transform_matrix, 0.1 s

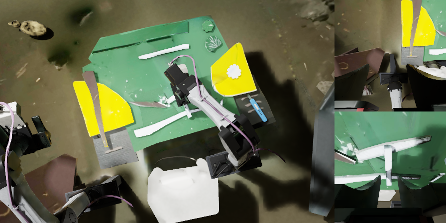R 294 -169 51, 9 1 -100, 7 -100 0, 37. L 272 358 317, 48 0 -88, 1 -100 0, 86. Camera 163 -63 1210, 9 -2 -100, -25 -97 -1
right matrix: 0.993 0.073 0.090 0.294 0.073 -0.997 0.006 -0.169 0.090 0.001 -0.996 0.051; gripper: 0.037
left matrix: 0.878 0.007 0.479 0.272 0.008 -1.000 0.000 0.358 0.479 0.004 -0.878 0.317; gripper: 0.086

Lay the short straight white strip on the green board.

right matrix: 0.993 0.078 0.091 0.293 0.078 -0.997 -0.004 -0.167 0.091 0.011 -0.996 0.043; gripper: 0.038
left gripper: 0.087
